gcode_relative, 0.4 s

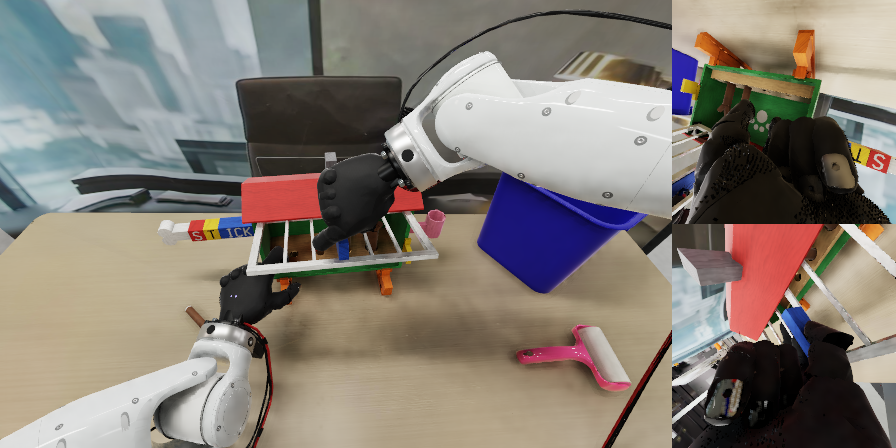R 479 -10 259, 19 0 -98, 6 -100 1, 10, tips -14 -142 199, -12 -155 192, -21 -125 110, -6 -125 109, 8 -117 98. L 496 83 128, 52 -71 -48, 85 45 26, 36, tips -19 121 207, -7 165 201, -19 123 108, -9 124 94, 8 116 92. Camera 166 -8 612, 69 1 -72, 1 -100 0

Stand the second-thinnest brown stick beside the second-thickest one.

T1 G91 G1 X0.0 Y0.0 Z0.0 A0.0 B0.0 C0.0 S0.0
T2 G91 G1 X-12.2 Y33.7 Z-12.4 A13.7 B2.1 C-8.9 S38.6
